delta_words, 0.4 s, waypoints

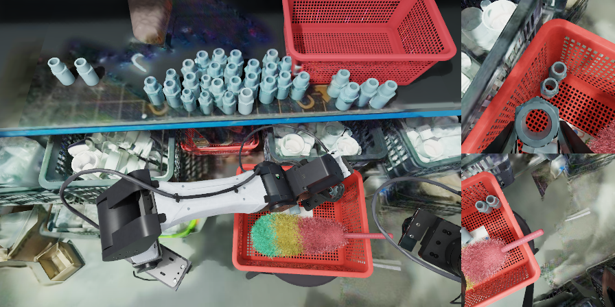R 356 498 70, 23 88 42, 88 0 -47, 98. L 217 657 227, 58 73 35, 47 4 -88, 31. Camera 800, 0 91 42, 100 0 0

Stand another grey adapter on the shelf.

R right 0 open 1 L left 6 up 10 near 2 tipaway 1 ccw 1 tipright 1 close 30
